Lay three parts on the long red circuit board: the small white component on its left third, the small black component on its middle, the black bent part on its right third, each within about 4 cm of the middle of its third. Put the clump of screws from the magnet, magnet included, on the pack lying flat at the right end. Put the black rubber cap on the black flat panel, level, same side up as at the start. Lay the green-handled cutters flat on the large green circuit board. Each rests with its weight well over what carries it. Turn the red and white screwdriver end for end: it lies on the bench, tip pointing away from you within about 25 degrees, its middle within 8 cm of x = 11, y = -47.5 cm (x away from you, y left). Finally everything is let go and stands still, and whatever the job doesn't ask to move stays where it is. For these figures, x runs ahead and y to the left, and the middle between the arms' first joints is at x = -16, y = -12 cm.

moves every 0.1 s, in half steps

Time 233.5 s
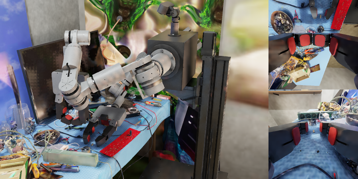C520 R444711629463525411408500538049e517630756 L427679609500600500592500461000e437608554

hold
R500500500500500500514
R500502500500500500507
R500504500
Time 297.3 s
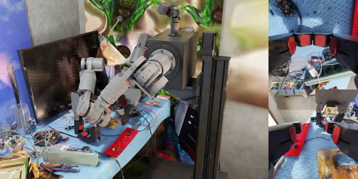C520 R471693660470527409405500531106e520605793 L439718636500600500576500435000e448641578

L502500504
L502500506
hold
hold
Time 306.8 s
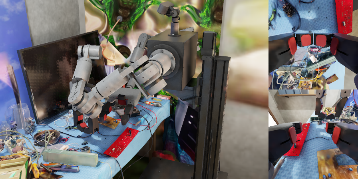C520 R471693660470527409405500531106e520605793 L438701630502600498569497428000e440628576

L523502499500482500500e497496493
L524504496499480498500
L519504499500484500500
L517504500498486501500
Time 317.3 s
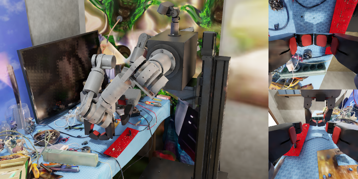C520 R471693660470527409405500531106e520605793 L456712631502600497592497461000e448642580

L499472498499500498500e475462497
L499472498e473456492
L497470497499500498500
L495476489497500497500
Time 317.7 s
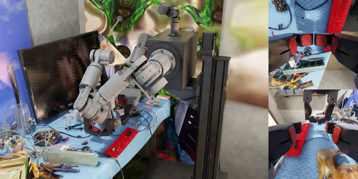C520 R471693660470527409405500531106e520605793 L456706631503600497592496461000e445636580

L494484481
L491486478e482468471
L490484476498500496500e479462465
L488484477
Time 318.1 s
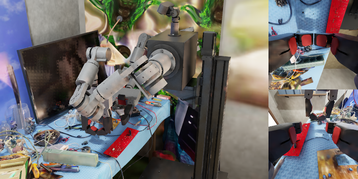C520 R471693660470527409405500531106e520605793 L454703626505600495592493462000e441630575

L491484478
L491486478497500499500
L492488481e487472479
L496494491e491476482
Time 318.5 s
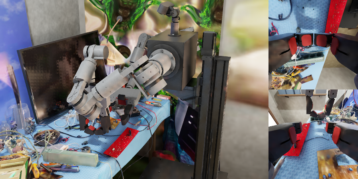C520 R471693660470527409405500531106e520605793 L452700622506600494592492462000e440627572

hold
hold
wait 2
L494490496
L489480494
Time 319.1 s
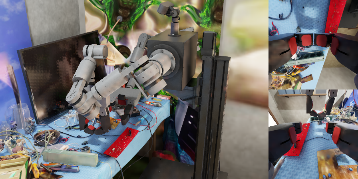C520 R471693660470527409405500531106e520605793 L451699621506600494592492462000e439625571

L486476493
L486476493503500501500e490470480
L485476491e491468478
L485476491
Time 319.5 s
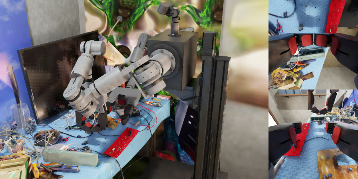C520 R471693660470527409405500531106e520605793 L448694619506600495592493462000e437620568

L491484495
R491500495502504499500 L490488496501500502500
R480502489 L485486491
R477502486500504500500 L483482490501500502500
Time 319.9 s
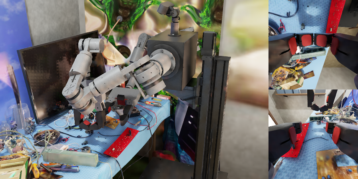C520 R469693660469528409405500533106e520605793 L446691619505600496592494462000e437618567

R476502484500504500500 L481482490
R476502484500504500500 L481484490501500502500e496476480
R477504486500504500500 L483482490e497476477
R481500486 L486486493503500501500
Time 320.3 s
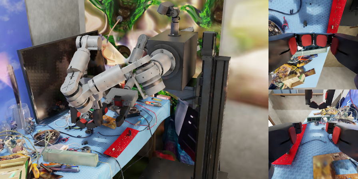C520 R464693657466527410407500536106e519607790 L442687616504600496592495462000e436613563

R482502488500504500500 L485490491
R477504486500506500500 L480488489501500502500
R476506484 L478488489
R478504483500504500500 L477488490
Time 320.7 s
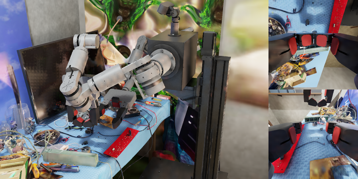C520 R459694653463528411408499539106e518609788 L438685614503600498592496461000e436611561

R476504484 L478488488501500502500
R476504484500504500500 L478488489
R484502487 L484492492
R482504488500504500500 L481492490501500502500e501486482
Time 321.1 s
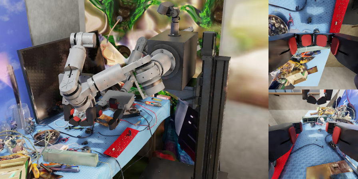C520 R454695650460528412409499541106e517610785 L434683612502600498592497461000e436610559

R479506485500506500500 L478490489e501486480
R478508483 L478488489503500501500
R479508485500504500500 L478488489
R479506485 L478490489501500502500
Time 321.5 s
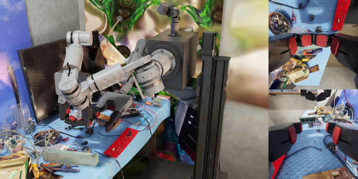C520 R449697648457528414410499544106e516613782 L430681610501600499592498461000e436607555

R479506487500504500500 L481490490
R482504488 L484492492
R490504491 L490494496501498502500
R491504493500502500500 L495498498
